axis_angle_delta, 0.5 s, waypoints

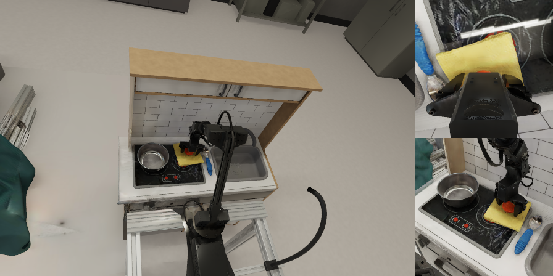R 324 -13 28, -1 1 -100, 19 98 1, 53. Camera -203 248 854, 55 -33 -77, -19 -94 27

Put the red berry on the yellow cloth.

position: -0.4 0.0 4.4; rotation: -0.02 -1.00 -0.07 0.6; gripper: 5.4
